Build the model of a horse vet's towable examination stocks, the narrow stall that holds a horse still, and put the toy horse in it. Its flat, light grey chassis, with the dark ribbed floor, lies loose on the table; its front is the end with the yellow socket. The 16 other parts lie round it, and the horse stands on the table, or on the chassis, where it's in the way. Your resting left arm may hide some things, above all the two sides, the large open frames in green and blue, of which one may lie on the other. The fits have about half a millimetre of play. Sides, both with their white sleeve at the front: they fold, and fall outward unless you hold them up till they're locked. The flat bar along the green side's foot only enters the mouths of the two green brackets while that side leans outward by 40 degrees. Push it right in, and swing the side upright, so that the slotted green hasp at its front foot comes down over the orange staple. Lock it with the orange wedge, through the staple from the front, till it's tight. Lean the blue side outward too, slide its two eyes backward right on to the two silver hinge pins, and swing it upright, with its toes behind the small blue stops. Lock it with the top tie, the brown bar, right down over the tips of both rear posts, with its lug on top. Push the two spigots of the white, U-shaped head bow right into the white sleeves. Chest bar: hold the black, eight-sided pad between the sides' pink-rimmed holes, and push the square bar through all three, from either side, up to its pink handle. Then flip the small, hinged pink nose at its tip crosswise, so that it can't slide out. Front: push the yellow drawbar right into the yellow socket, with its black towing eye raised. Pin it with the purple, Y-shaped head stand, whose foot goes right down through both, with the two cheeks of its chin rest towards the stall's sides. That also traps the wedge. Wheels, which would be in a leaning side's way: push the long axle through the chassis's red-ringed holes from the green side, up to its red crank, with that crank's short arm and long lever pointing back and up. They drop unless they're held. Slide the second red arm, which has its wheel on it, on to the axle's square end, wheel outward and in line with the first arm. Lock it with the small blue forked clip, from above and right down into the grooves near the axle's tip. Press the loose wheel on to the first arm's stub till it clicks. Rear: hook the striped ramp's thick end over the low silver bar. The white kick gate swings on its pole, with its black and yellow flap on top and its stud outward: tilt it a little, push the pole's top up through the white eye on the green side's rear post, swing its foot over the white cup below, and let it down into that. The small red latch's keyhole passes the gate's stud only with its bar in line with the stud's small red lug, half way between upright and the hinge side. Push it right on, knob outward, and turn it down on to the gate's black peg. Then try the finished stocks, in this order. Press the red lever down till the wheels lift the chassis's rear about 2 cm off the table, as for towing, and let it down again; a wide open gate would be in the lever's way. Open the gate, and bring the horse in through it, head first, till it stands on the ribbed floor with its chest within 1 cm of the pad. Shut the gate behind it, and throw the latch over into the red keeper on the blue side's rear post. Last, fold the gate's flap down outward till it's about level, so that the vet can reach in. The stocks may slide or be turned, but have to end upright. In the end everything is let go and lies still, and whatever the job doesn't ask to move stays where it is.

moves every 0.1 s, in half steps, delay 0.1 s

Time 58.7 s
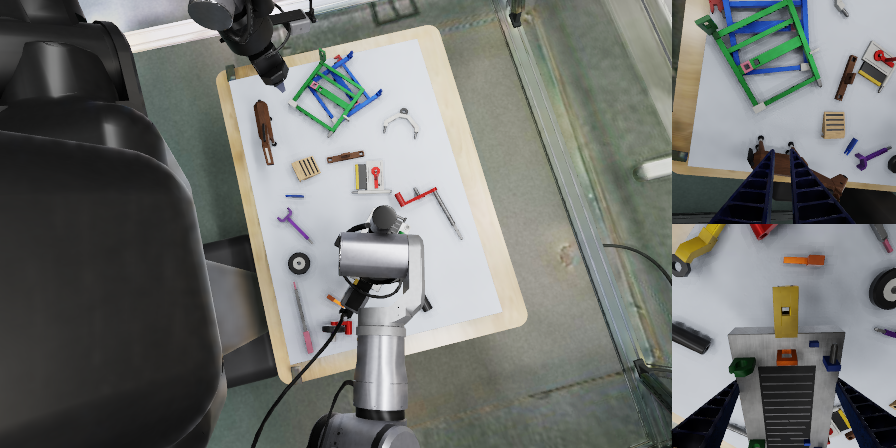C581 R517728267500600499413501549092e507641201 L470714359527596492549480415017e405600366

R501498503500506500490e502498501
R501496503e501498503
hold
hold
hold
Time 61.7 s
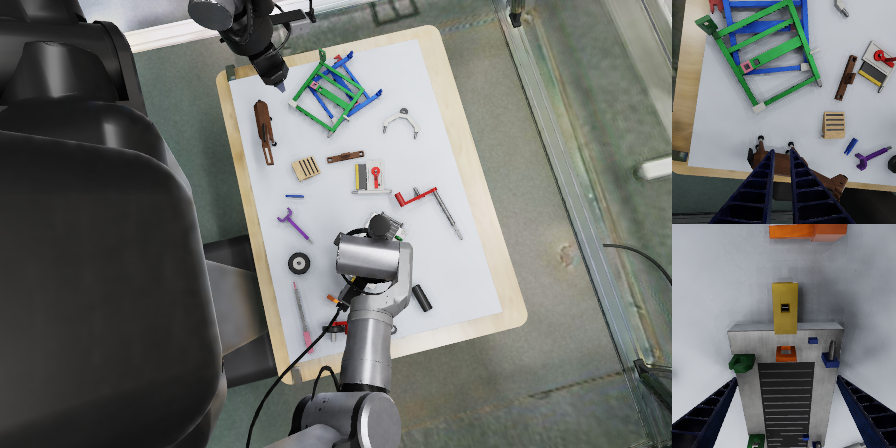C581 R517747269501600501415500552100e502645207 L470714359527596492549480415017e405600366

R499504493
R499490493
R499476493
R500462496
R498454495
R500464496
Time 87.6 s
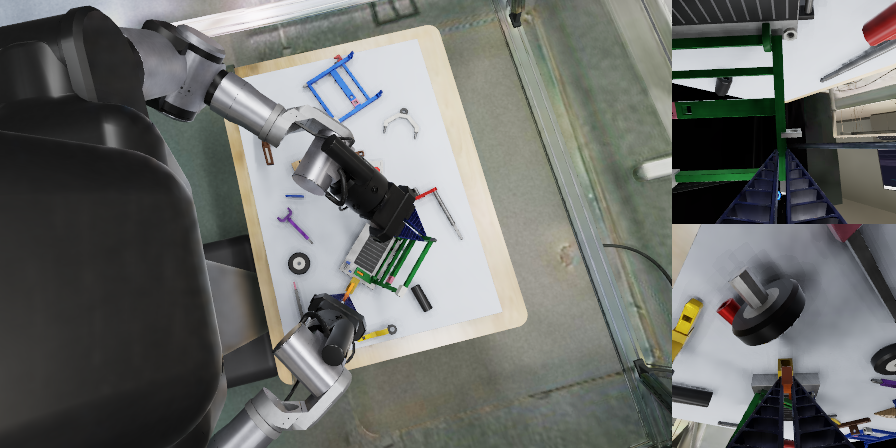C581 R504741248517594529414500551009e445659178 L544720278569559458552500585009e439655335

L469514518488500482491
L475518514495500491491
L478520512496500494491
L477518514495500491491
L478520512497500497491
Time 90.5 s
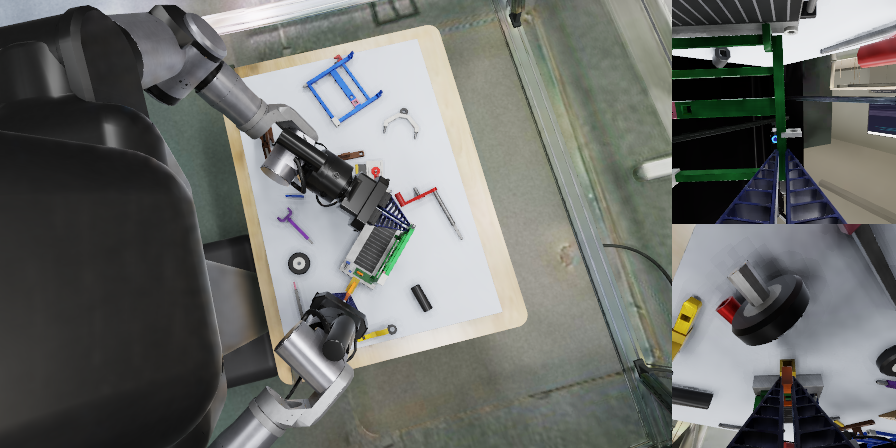C581 R505742248518594529414500552009e448660177 L537718282582528451551500586009e438653339

R505500515
R505500515
R505498513e525502497
R507498514e530500495
R505500509
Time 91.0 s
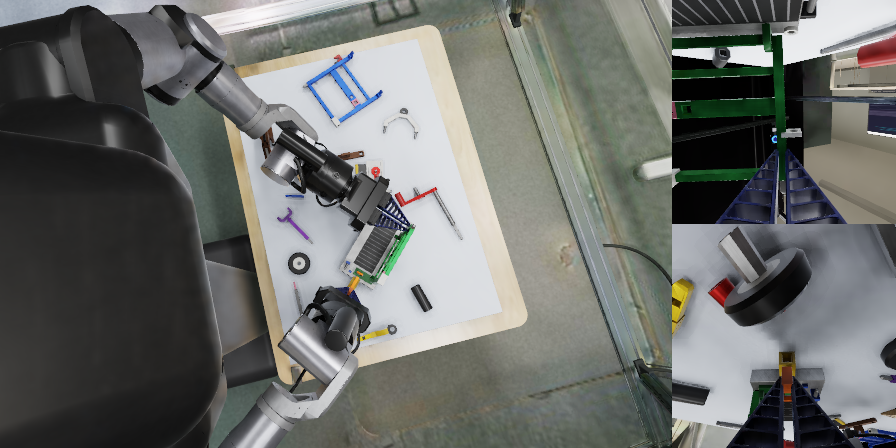C581 R507742252518594528414501552009e453660177 L537718282582528451551500586009e438653339

R500500504
hold
hold
hold
hold
hold
R497500501
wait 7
R501498503
R502498505
R503500508
R505500509
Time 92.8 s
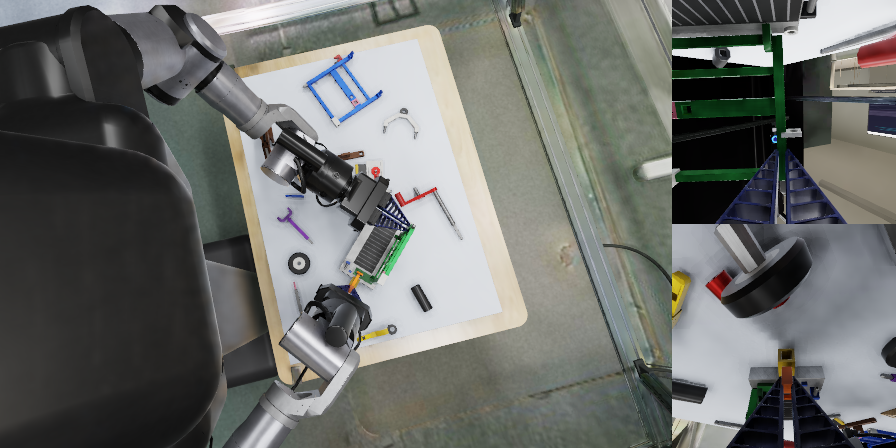C581 R507742253517594529414500551009e454660177 L537718282582528451551500586009e438653339

R505500509
R507500509
R507500509
R506498507
R504498506
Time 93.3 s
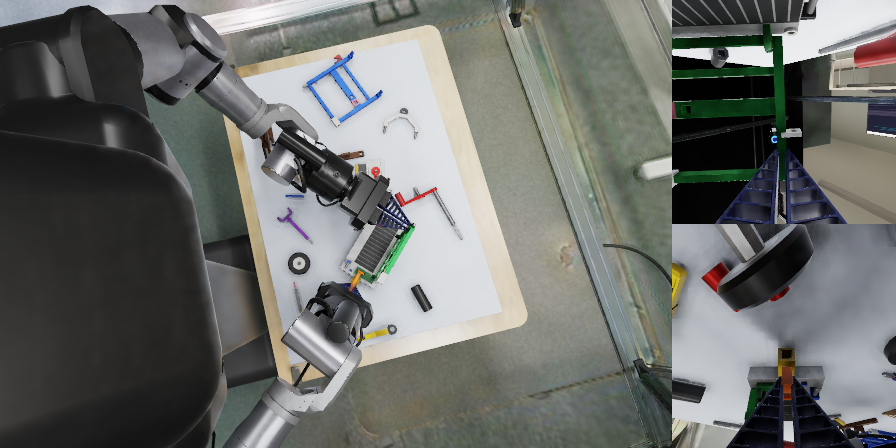C581 R508742253517594528414500551009e455661178 L537718282583528451551500586009e438653339

R504498506 L497502497
R506498507 L497502497
R505498509 L497500497
R505498509 L497500497
R505498509 L497502497
R506498507 L498502495
R506498507 L498502495
R506498507 L498502495
R504498506 L498502495
R504498506 L498502495
R506498507 L498502495
R505498509 L498500495
R505498509 L498500495
R505498509 L496502494
R504498506 L496502494
R504498506 L496502494
R504498506 L496502494
R506498507 L496502494
R500500500500500500492 L496502494
L496502494
R500498500 L496502494
L496500494
L496500494
L496502494
L498502495
L498500495
L498500495
L497502497
L497502497
L496500494
R501500498 L498500495
R499500497 L497502497
R497500497500502500492 L497500497
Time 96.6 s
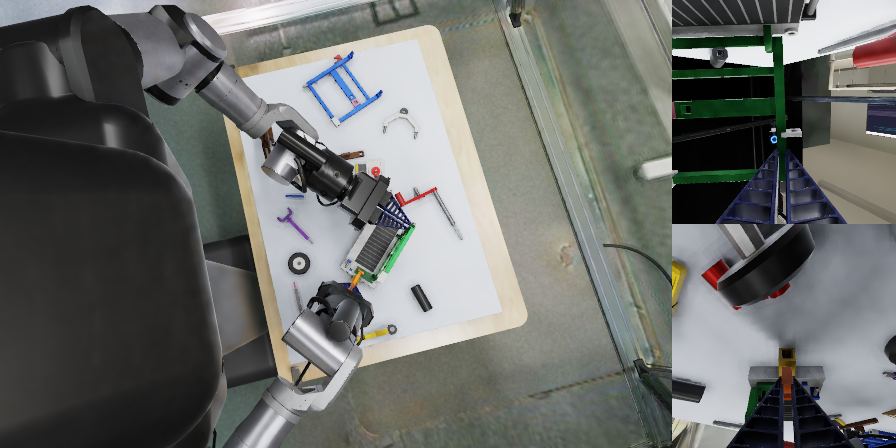C581 R508742254517594528414500551009e455661179 L537718283583528451551500586009e438653339

R497500497502504501492 L498500495
Re510496487 L498502495
Re513498488 L497502497
L497500497
L496500494
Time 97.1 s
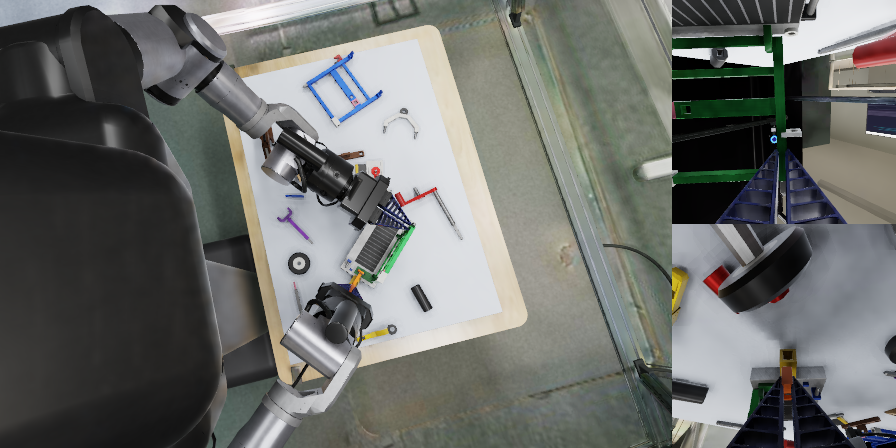C581 R508742253518594528415500553009e456660177 L537718283583528451551500586009e438653339

L496500494
L497500497
L497500497
L497500497
L497500497
L497500497
R499500502 L497500497
R501500503 L497500497
R502502505 L497500497
R501502507 L497500497
R504500510 L497500497
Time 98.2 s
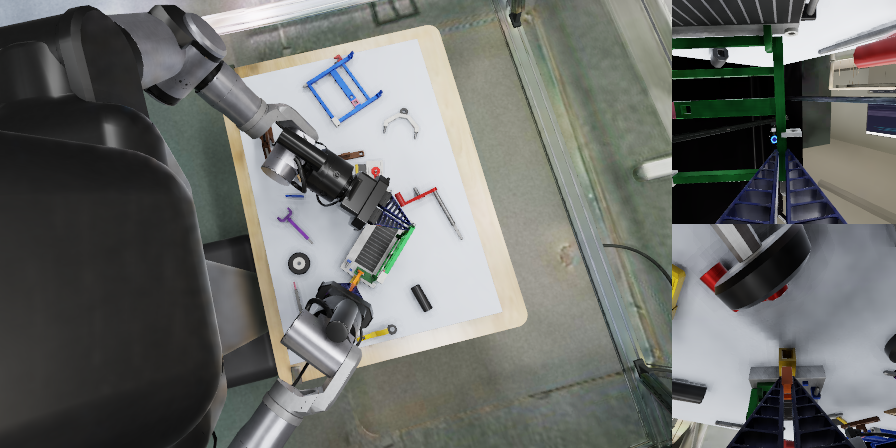C581 R508742254517594528415500553009e457660177 L537718282583528451551500586009e438653339

R507500509e522500498 L497500497
R504502506e519498495 L497500497
L497500497
L497500497
L497500497
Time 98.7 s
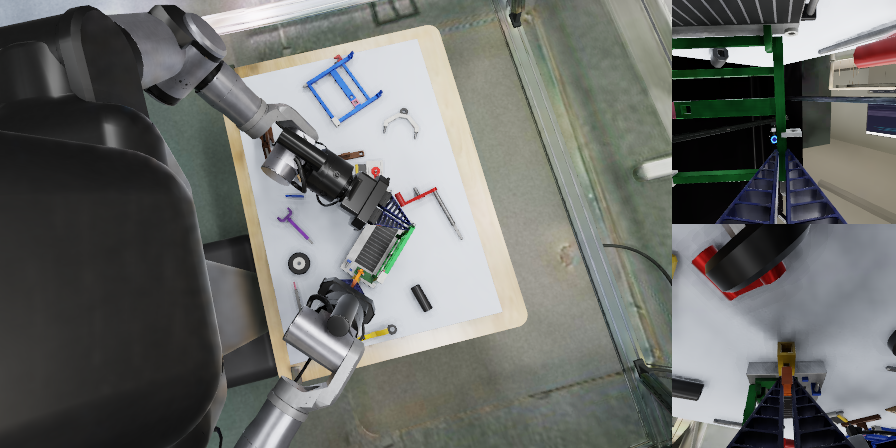C581 R509742255517594528415500553009e460661178 L537718282583528451551500586009e438653339

L497500497
L497500497
L497500497
L497500497
L497500497
L497500497
L497500497
R501500503499500497492 L497500497
R504498506 L497500497
R503498508 L497500497
R504498506e515500500 L497500497
R504500506e515500500 L497500497
R504502506 L497500497
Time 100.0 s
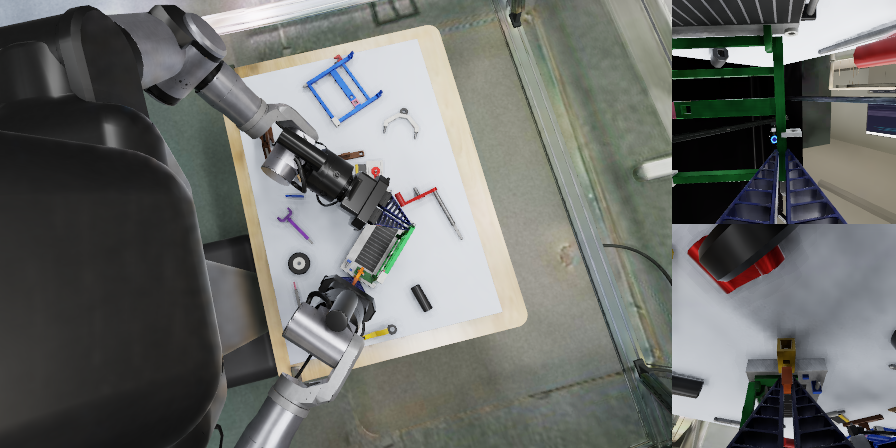C581 R510742257519594528415501553009e461661179 L537718282583528451551500586009e438653339

R503502508 L497500497
R505500509 L497500497
R505500509 L497500497
R503498508 L497500497
R503496508 L497500497
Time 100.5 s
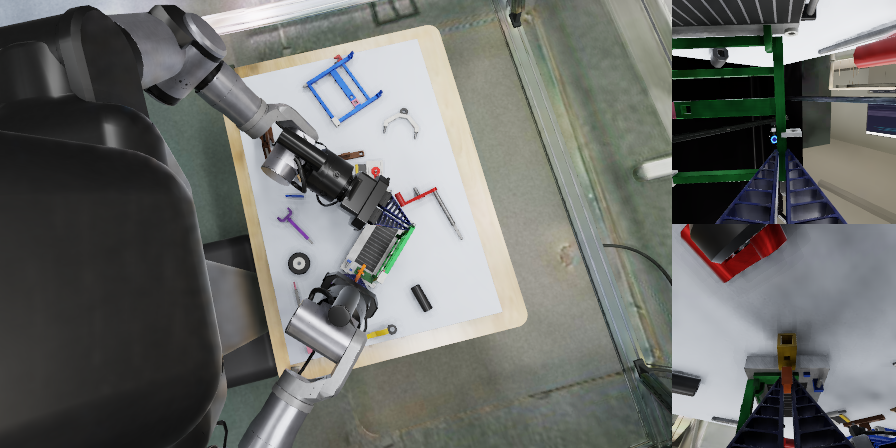C581 R511742258519594528415501553009e463661180 L537718282583528451551500586009e438653339

R503498508e517498500 L497500497
R507498509e517498500 L497500497
R507498509 L497500497
R505500509 L497500497
R505500509 L497500497
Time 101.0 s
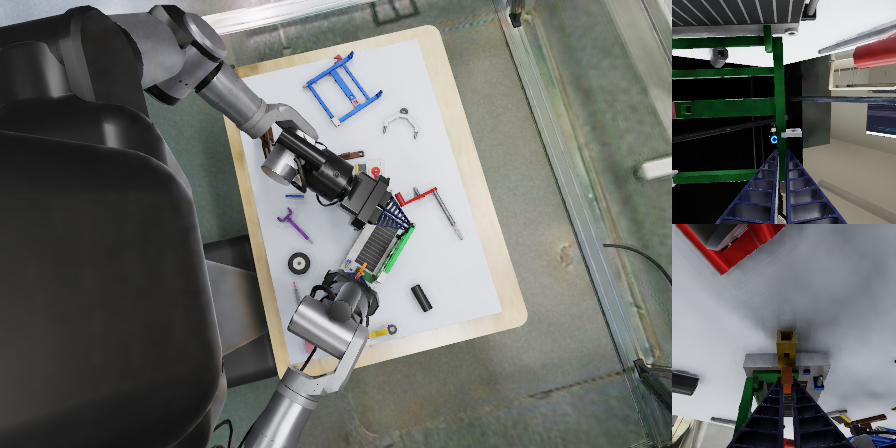C581 R511742259518594527415501553009e465661180 L537718283583528451551500586009e438653339

R504500506 L498502495
R503500503 L496502494
R501498503 L496502494
Re513498495 L497500492
Re513498495 L497500492
R502498505 L497502492
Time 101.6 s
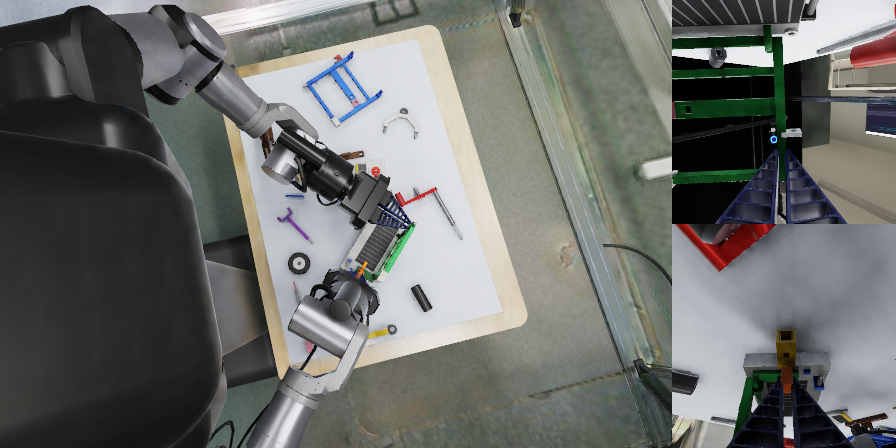C581 R512742260518594528415501553009e466661180 L537718283583528452551500586009e438653339

R504498506 L497502492
R500500500 L497500492
L497500492
R500498500 L497502492
R499496497 L496502494
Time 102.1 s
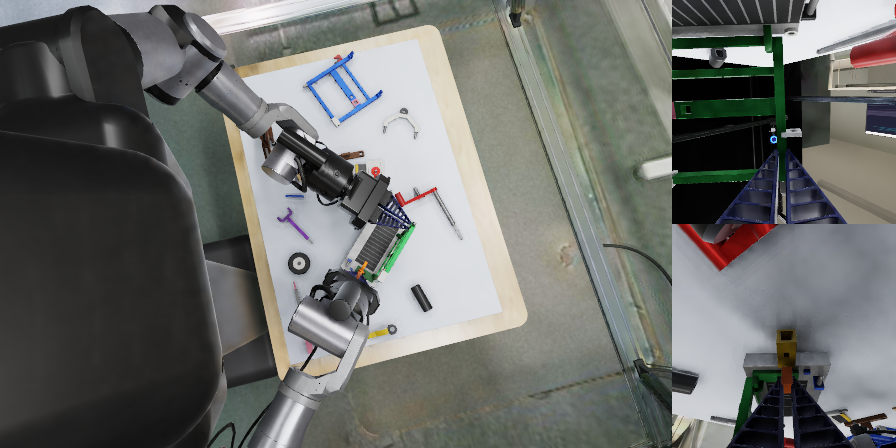C581 R512742260518594528415501553009e466660180 L537718283583528452551500586009e438653339

L497500492
L496500494
L497500497
R501496503 L497500497
R501498503
R503498503
R503498503
R503498503
R503498503
R503498503500500500514 L498502499500500500515
R501498503500500500508 L500502500500500500515
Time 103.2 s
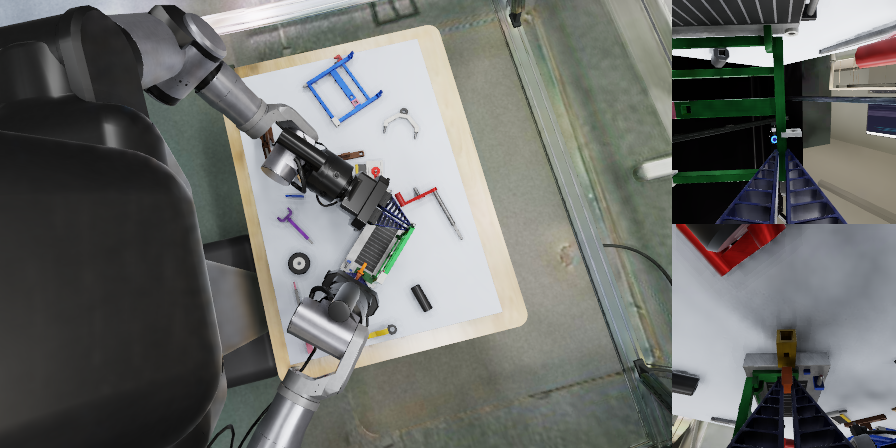C581 R511742259518594528415501553010e466660179 L537718282583528451551500586010e438653339

R501498503500500500505 L501500498500502500512
L504490495
R494490493 L491482507
R491478490 L474476515498500495500
R489462485 L462468536505500498500
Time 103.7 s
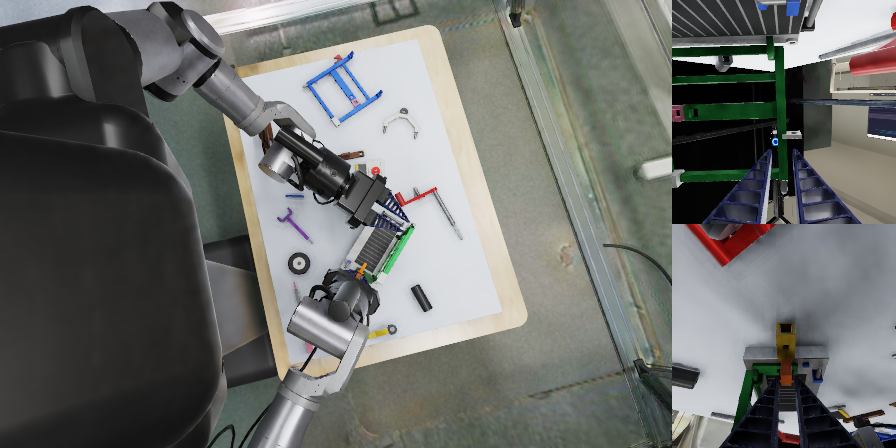C581 R511740260519594528415501552017e466660178 L534719284582530451551500586023e436651341

R490448483 L456460549514502503500
R494448461494492500500 L457480573528506511500
R495458438487486499500 L457506584536508517500
R501468418482482497500 L457516595541510521500
R502474416480480496500 L456516592541512521500
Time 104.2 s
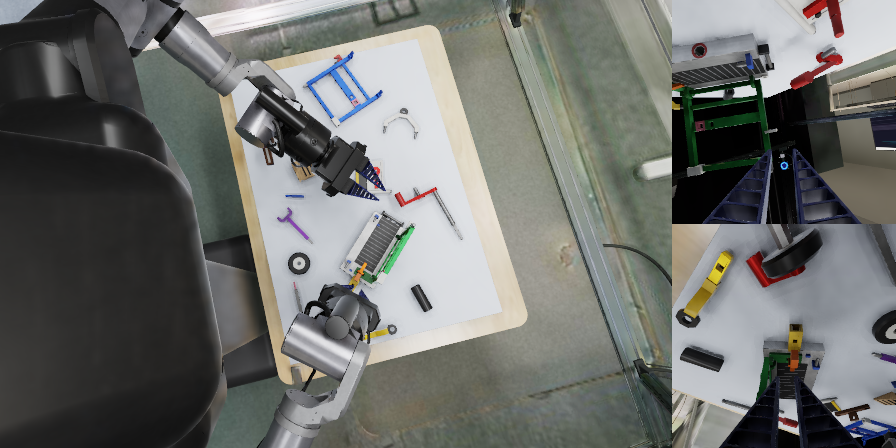C581 R510729249517596523411505546017e468657170 L521719303575551457556486582023e426639354

R503478413478478495500 L459516591541514521500
R501478412479478498500 L459520591540516523500
R502478410479480498500 L459518589538518524500
R504478411478480495500 L459520589536516528500
R501478412477478497500 L457522589532514528500
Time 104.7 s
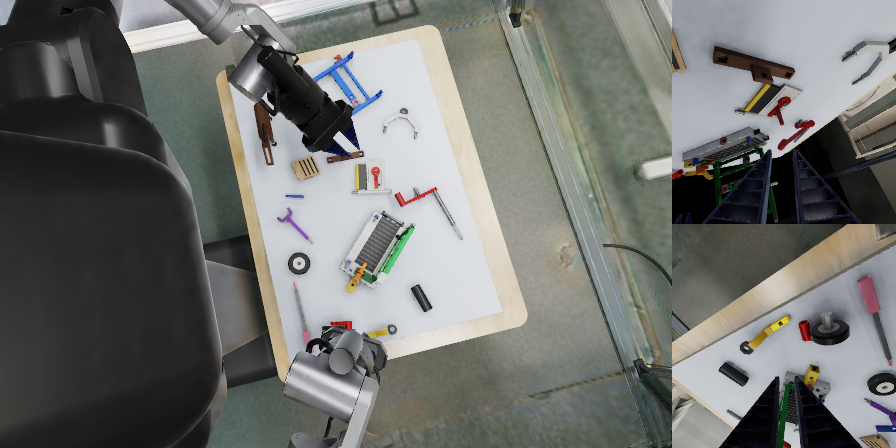C581 R510723227517598508405515526017e473649156 L508727329554581475571473565023e429622365

R499478411479478498500 L459522589529514529500
R502476410480480496500 L458524593524510531500
R498478409479480498500 L462522593522508531500
R499480413479480498500e496458462 L463522595518504529500e546482497
R500480416479482498500e493460465 L466522590514498529500e528502494
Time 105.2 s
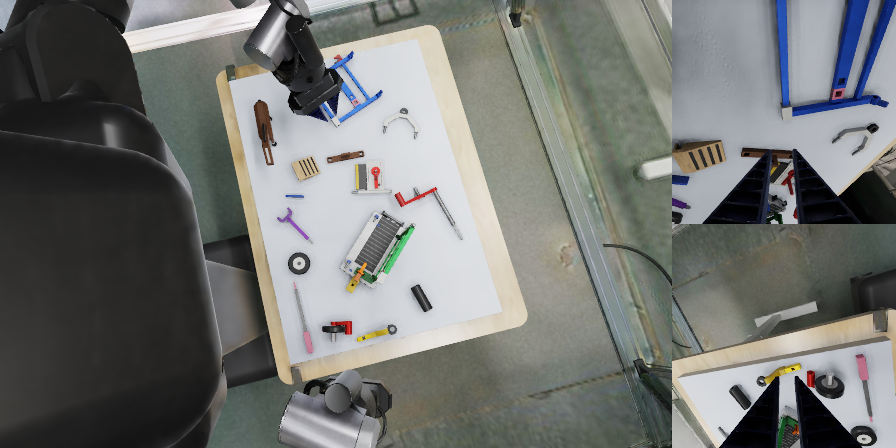C581 R511717205520598494402520503017e475637144 L494735353525597492583483553023e444609368

R498484430483486500500 L469522580508494527500
R498486441486488498500 L475520572507492526500
R497492460490492498500 L487514553506492517500
R499496471494494500500 L499508534503496510500
R497498486 L505502515
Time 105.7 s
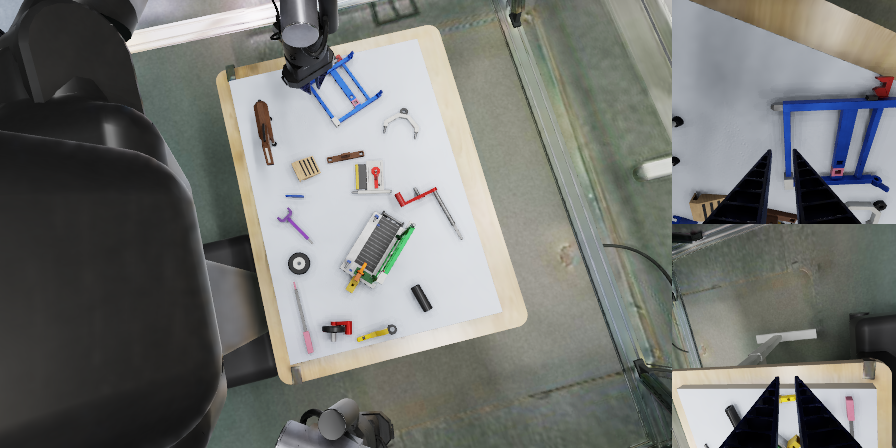C581 R512713191523596485403522489017e474629138 L484740371500600500583500556023e449613366

R497500492 L509498504
R495500496 L510498496
R496502494 L510498496
R498502495 L510498496
R498500495 L510498496
R498500495 L510498496
R498502495 L510498497
R498502495 L507498499
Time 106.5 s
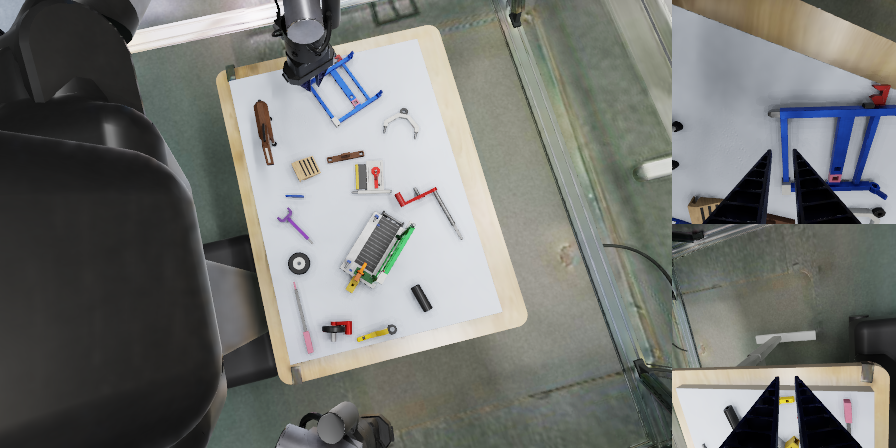C581 R511713190524596485403522488017e474628137 L485740373500600500582501557023e449614366

R498500495 L504498500
R498500495
R498502495
R498502495
R498502495
R498502495
R498502495
R498500495
R499500497
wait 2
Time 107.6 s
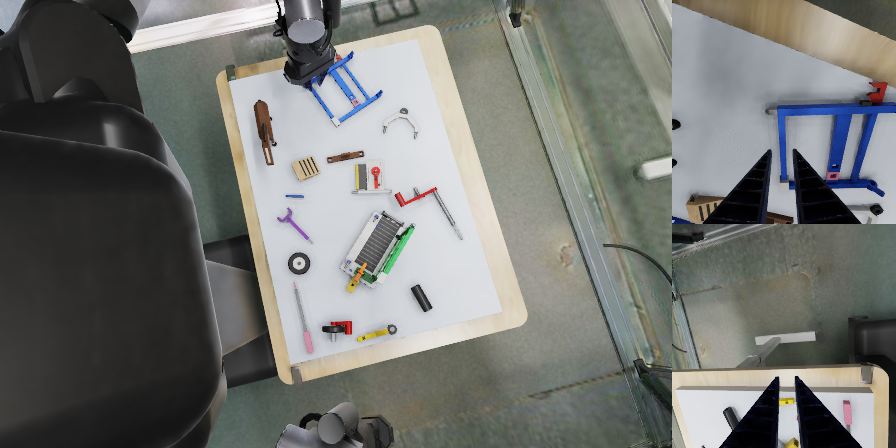C581 R511713189523596484403522488017e474628137 L485740373500600499582500557023e449614366

hold
L500506500
L500512500
L498516499
L497516501
L497514501
L497514503
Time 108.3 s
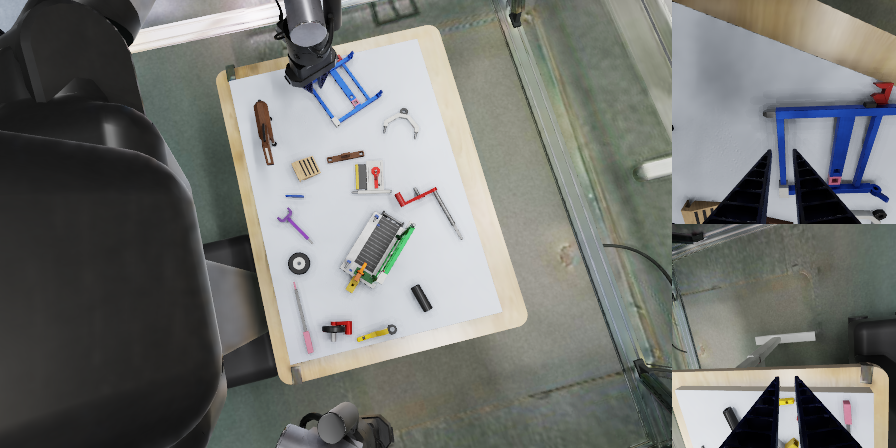C581 R511713189523596484403522488017e474628137 L486743372500600499582500557023e450616365

L497514501
L497516501
L497516501
L497516501
L497514501
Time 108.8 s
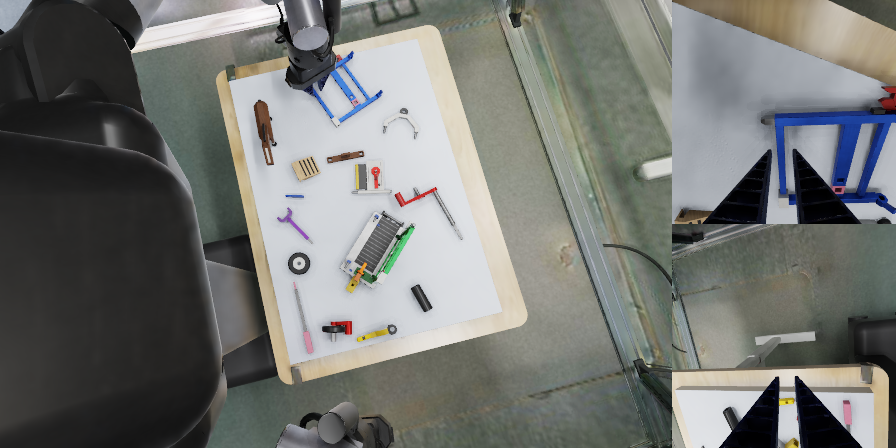C581 R511713189523596484403522488017e474628137 L486746373500600499582500557023e451620363

L497512501
L497512501
L496512500
L496508500
L497502501
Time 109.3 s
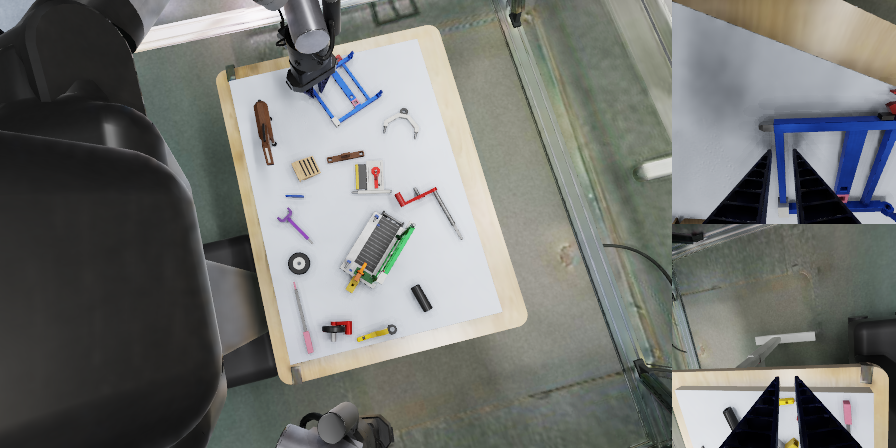C581 R511713189523596484403522488017e474628137 L486749373500600499582500557023e451622362

hold
hold
L498502499502498501477
L498502499502498501477
L498502499499502502489
